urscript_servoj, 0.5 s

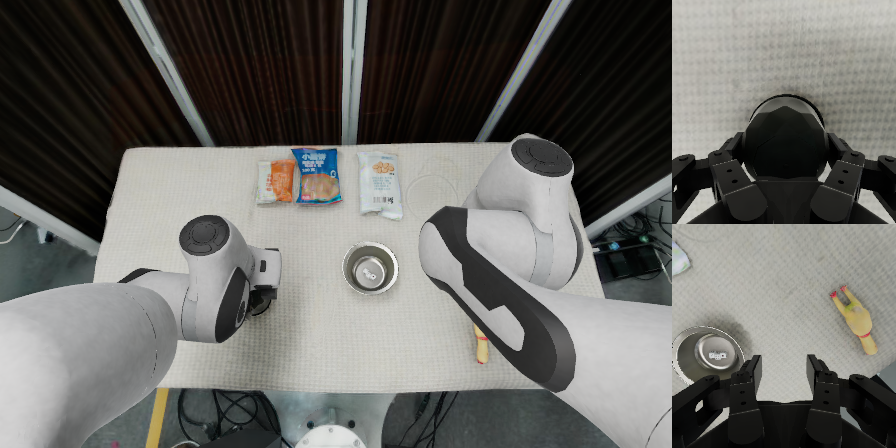R joints -7 -3 15 -138 5 131 -7, 460 -177 185, -8 4 -100, -55 -83 1, 41. L joints -34 4 29 -157 -6 160 40, 392 223 59, -1 0 -100, -99 -10 1, 68. Camera 208 24 882, 41 3 -91, 10 -99 1
servoj([-0.1289, -0.0554, 0.2685, -2.4081, 0.0817, 2.2848, -0.1219]) # right
rq_move(133) # right
servoj([-0.5987, 0.0708, 0.5067, -2.7428, -0.1096, 2.7976, 0.6960]) # left
rq_move(51) # left

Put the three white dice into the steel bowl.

rq_move(134) # right
servoj([-0.5904, 0.1224, 0.4785, -2.7386, -0.1815, 2.8385, 0.7536]) # left
rq_move(172) # left
